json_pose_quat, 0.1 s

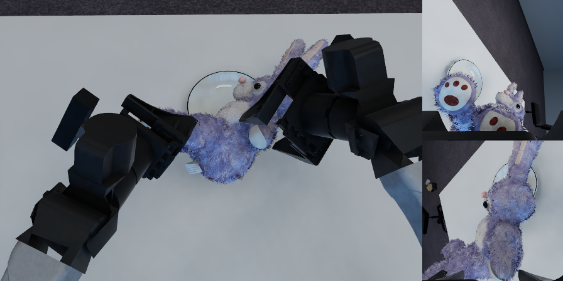R 316 -40 281, 50 47 -73, -28 -71 -65, 74. L 316 80 277, 84 -28 -46, 27 -51 82, 44. Camera 2 33 895, 44 1 -90, 1 -100 0
{"right": {"position": [0.316, -0.040, 0.281], "rotation": [0.309, -0.902, 0.223, -0.201], "gripper": 0.074}, "left": {"position": [0.316, 0.080, 0.277], "rotation": [0.353, 0.779, 0.349, 0.382], "gripper": 0.044}}

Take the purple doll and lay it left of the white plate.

{"right": {"position": [0.297, -0.075, 0.299], "rotation": [0.289, -0.898, 0.242, -0.227]}, "left": {"position": [0.317, 0.107, 0.282], "rotation": [0.348, 0.768, 0.368, 0.393], "gripper": 0.001}}
